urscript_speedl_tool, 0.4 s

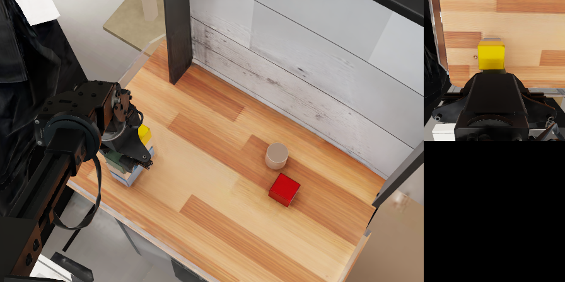R -114 687 251, 2 100 1, 84 -1 -54, 28. Camera 773, 0 93 36, 100 0 0

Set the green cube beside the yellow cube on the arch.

speedl(in_tool([0.000, 0.000, 0.000, 0.00, 0.00, 0.00]), a=5)
rq_move(175)
